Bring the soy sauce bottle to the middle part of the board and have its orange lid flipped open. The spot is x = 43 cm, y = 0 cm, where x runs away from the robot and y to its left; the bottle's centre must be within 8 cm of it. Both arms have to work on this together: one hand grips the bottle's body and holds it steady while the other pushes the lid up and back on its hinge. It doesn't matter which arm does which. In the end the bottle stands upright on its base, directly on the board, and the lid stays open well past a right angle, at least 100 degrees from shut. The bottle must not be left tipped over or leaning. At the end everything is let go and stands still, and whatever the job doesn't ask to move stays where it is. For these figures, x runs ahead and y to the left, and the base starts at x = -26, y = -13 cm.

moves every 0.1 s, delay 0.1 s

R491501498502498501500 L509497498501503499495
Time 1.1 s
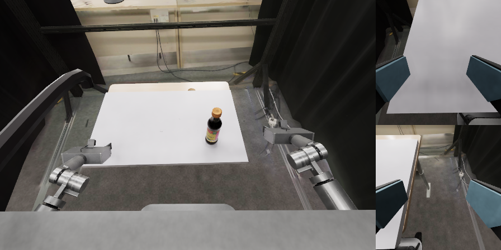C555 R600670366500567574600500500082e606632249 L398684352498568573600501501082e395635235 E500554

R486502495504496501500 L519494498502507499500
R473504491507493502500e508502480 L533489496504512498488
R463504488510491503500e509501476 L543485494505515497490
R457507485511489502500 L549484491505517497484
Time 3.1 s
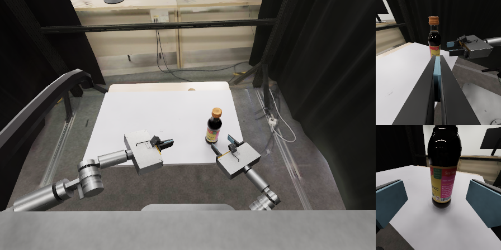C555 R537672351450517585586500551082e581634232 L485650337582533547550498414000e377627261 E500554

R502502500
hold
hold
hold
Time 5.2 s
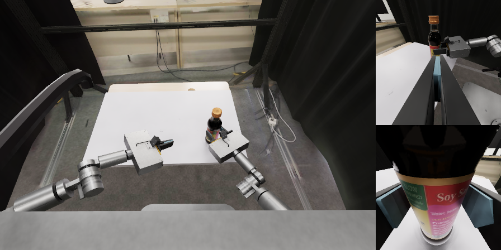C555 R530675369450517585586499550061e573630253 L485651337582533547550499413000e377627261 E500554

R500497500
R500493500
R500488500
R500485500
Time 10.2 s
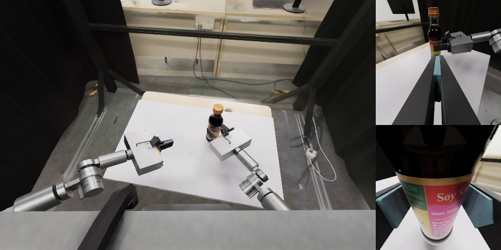C554 R529672373451519585587501550061e573633253 L483653341582533547550499413000e376629265 E500554

hold
hold
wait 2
R496500496500497500490 L502500504500502500500
R491499493501494500490 L503500507500504500500
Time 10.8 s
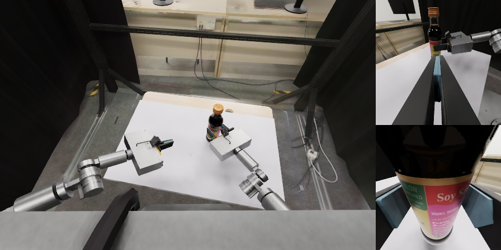C554 R529672372450519585586501551061e574633253 L484653341582534546549499413000e375628267 E500554

R484500488501489499490 L505499513501507500500
R479501484500485499490 L507499516501510500500
R475501480500482499490 L512497521501510501500
R473501479500480499490 L517496524501510501500
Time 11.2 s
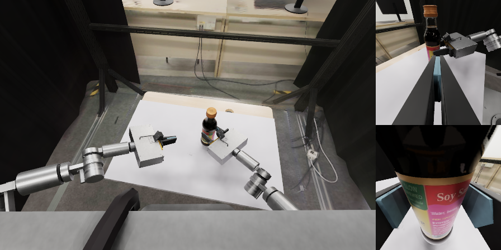C554 R521671367435518574575500566061e580634255 L487654346587533536539499408000e373619282 E500554

R478507483500484499490 L522492519500507499500
R484513488500488499490 L526490515500505499500e529498516
R492514494500494500490 L528487512500503498500e529506507
R499513500 L523491508
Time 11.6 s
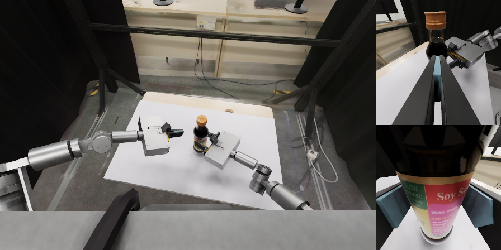C554 R512675360421519558559499580061e584632262 L495651352590534529531500405000e381613293 E500554

R500511501 L516495505
R500508500 L512497504e516510495
R500504500 L506498502e511511492
L502499500
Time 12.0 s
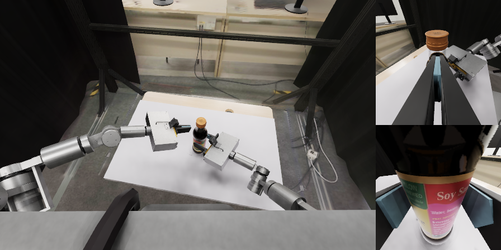C554 R512677360420517558559499581061e582631265 L501649355590533528530499405000e388615294 E500554

hold
hold
hold
L500497503
L499495506
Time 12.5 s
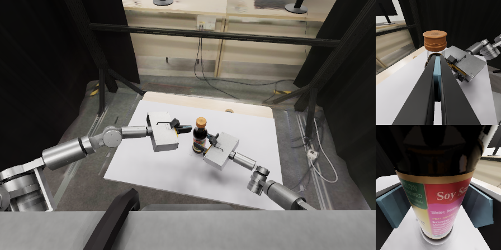C554 R512677360421517558559500581061e582631265 L502649355590533528530499405000e389616293 E500554

L505496506e513507495
L512499505e521511493
L513499504
L510499503
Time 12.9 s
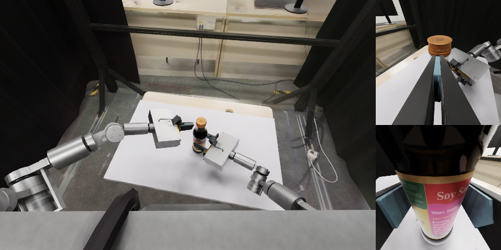C554 R512677360421517558559500581061e582631265 L504648357590533528531499405000e394617292 E500554

L507498502
L505498501e510506495
L503496501e509507493
L502494500
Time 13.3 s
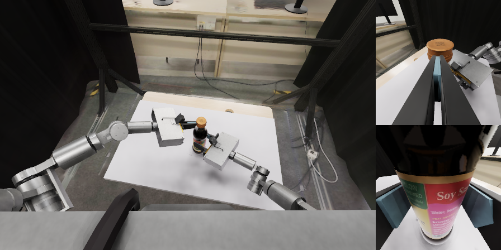C554 R512677360421517558559500581061e582631265 L506647358590533529531500405000e397618292 E500554

L501493500
L502492501
L502491501
L503489501
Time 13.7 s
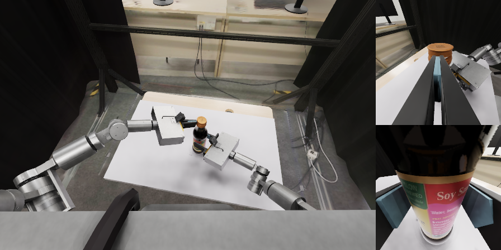C554 R512677360421517558559500581061e582631265 L507645358590534529531499405000e398619291 E500554

L504489501e506502498
L504489501e507502498
L505489501
L506489502
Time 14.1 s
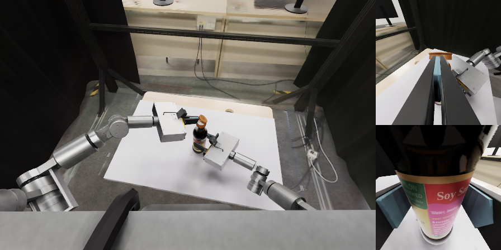C554 R512677360421517558559500581061e582631265 L509640359590533529531500405000e400618292 E500554

L508491503
L510492503
L513495504
L515497505
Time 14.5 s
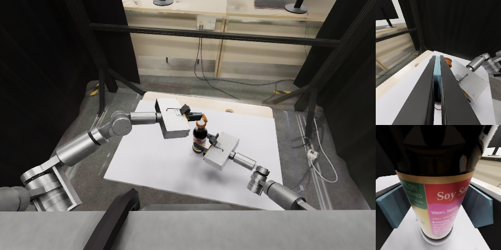C554 R512677360421517558559500581061e582631265 L512636360590533529531499405000e403617293 E500554

L515498505
L515500504
L512501503
L509501503
